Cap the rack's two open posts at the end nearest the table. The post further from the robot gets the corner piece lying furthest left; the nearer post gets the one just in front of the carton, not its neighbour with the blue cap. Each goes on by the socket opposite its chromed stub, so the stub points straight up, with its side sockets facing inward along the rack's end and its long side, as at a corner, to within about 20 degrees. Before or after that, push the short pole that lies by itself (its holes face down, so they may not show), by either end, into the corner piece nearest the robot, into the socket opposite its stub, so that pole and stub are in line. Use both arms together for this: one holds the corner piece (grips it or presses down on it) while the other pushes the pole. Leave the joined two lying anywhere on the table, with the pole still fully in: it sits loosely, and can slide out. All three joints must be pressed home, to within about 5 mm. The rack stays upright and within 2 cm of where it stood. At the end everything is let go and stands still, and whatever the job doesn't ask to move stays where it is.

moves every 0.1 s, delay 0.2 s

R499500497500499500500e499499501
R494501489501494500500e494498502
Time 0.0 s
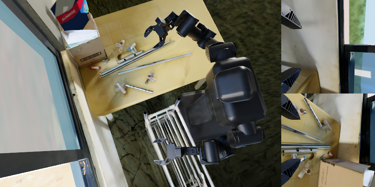C575 R513798410432558456447502585094e612809425 L515800242404528498497498600095e635829251

R489502477503488500500e488495504
R485503466504483500500e483493506
R484505457504478500500e479490508
R485508450505474500500e476487509
R488511447506472500500e474484509
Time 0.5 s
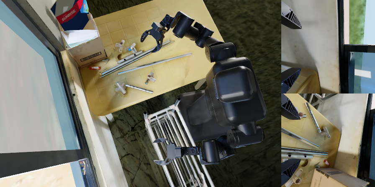C575 R507799396444560443428498569094e607806427 L515800242404528498497498600095e635829251

R493514447506471499500e473481510
R498518450506471499500e474478510
R503522456506471498500e475476510
R508525465505472497500e477474510
R511526476504475496500e480472510
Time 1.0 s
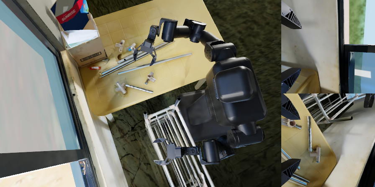C575 R505807370478567429403494524094e595796432 L515800242404528498497498600095e635829251

R512527487504479496500e483472510
R512526498503482496500e487472510
R512524508502485496500e490472510
R511521516502488496500e493473509
R509518521502492496500e495475508
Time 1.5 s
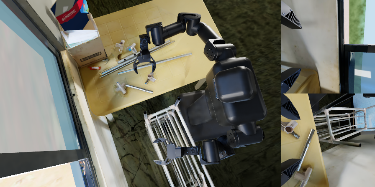C575 R512819364510570429401500485094e587783437 L515800242404528498497498600095e635829251

R507514524501495497500e498478507
R505511525501496498500e500481506
R503508523e500485505
R502505518e501489504
R501503511e501493502
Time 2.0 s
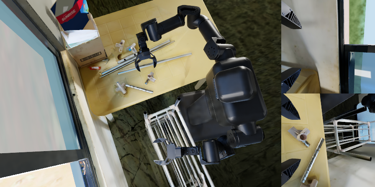C575 R516825374521570432403504475094e585773441 L515800242404528498497498600095e635829251

R501501505e500497501
hold
hold
hold
hold
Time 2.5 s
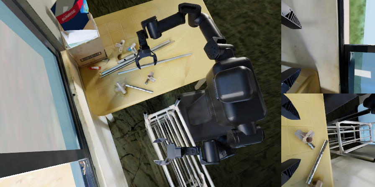C575 R516826377521570432403505475094e586771442 L515800242404528498497498600095e635829251

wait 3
R501504496500500500460
R502507491500500500460
R504510489500501500460
R505511489500501500471
R505512490501500499487
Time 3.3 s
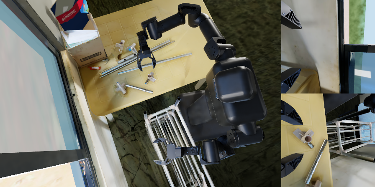C575 R516827374519570432403503476058e586771442 L515800242404528498497498600095e635829251

R504512490501500499494
R504512488
R503509492
R504509493
R503508493
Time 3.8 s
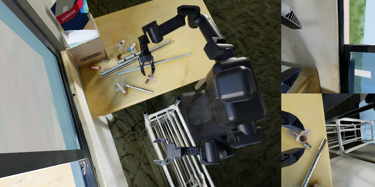C575 R518832370519571432403503476046e586773441 L515800242404528498497498600095e635829251

R503507494
R502506496
R501504498500500499460
R502503499500500499460
R501502500500500500464
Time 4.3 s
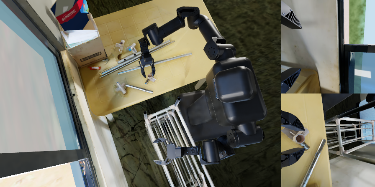C575 R519834367519571432403504476037e586774441 L515800242404528498497498600095e635829251

R501502500500500500474
R501502500500500499474
R501502500500500499474
R499496500500504500490
R497490501500508500490
R495491503501512500490
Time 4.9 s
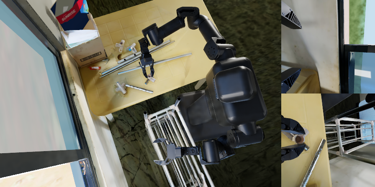C575 R518834367518570431402504479027e587773441 L515800242404528498497498600095e635829251

R494496503501516499490
R495499503501517499490
R495498503501516500490
R495500503500516500490
R495503503500517499490
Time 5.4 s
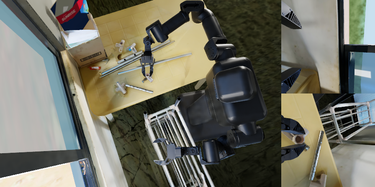C575 R514831368498570429400503506027e591762445 L515800242404528498497498600095e635829251

R496506504501517499490
R496506503501516499490
R498510503501513499490
R499513502500510499490
R501511501500505498490
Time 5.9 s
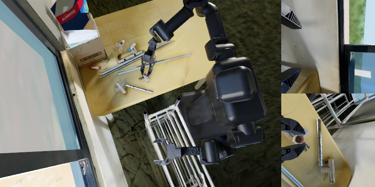C575 R510832370477570433407503535027e594753447 L515800242404528498497498600095e635829251

R502506501
R501502500500500500523
R501502500500500500523
R501502500500500500521
R501502500500500500509
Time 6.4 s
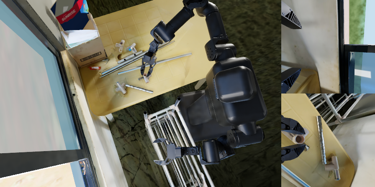C575 R510834370474570434408504540040e594753447 L515800242404528498497498600095e635829251

hold
R501502501
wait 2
R503492506
R505482511
R504473512
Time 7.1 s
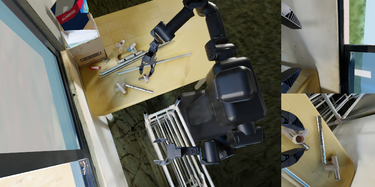C575 R511834371474570433408504540048e594750447 L515800242404528498497498600095e635829251

R504469509
R502467507
R502467507
R503474504506497497500
R503481502511494495500
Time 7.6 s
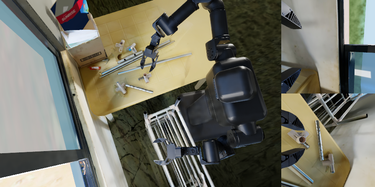C575 R512818375475570434408504540048e597737446 L515800242404528498497498600095e635829251

R501481498512492495500
R501483498512493494500
R500482497512493494500
R501482497512493494500
R500489498507496497500
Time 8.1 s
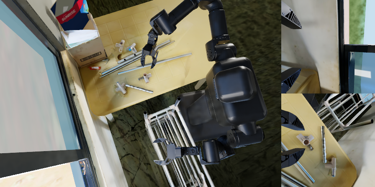C575 R515809376493586450405508529048e593734444 L515800242404528498497498600095e635829251

R499497500
R501502502
hold
hold
hold
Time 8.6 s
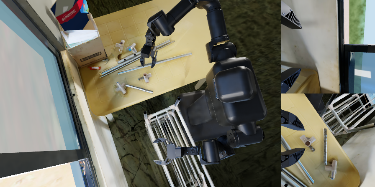C575 R515807376495589454404509527048e589730442 L515800242404528498497498600095e635829251

hold
R499500500e500500500
R498500498498502501500e501501501
R496499495496504502500e504503503
R495499492493505503500e506507504
R492498489491506504500e507509505
R490497487489508505500e508512506
R488495484487509505500e508514507
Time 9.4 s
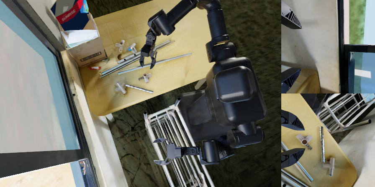C575 R512807373488584447406508533048e591733443 L515800242404528498497498600095e635829251

R486493482485511505500e508516506
R483491480484513505500e507518506
R482490479483514504500e505521505
R480488477482516503500e503523504
R478487477482517502500e500524503
